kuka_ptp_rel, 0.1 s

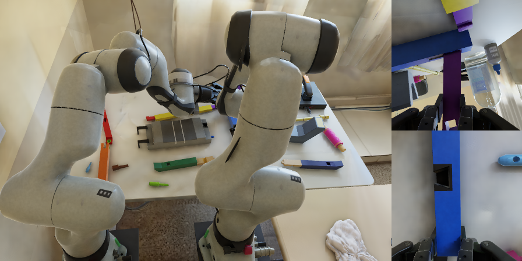R joints -11 16 -9 -148 9 163 -32, 410 -357 15, 1 0 -100, 9 -100 0, 31. L joints -12 54 -24 -89 -99 137 -19, 608 -332 102, 14 -95 -27, 97 8 25, 26. Camera -317 -1 922, 66 -13 -74, -12 -99 7

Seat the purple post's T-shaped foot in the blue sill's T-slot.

R: GRIP(0.1)
L: PTP_REL {A1 0.10, A2 0.00, A3 -0.10, A4 -0.04, A5 0.01, A6 0.02, A7 0.03}
L: GRIP(0.0)
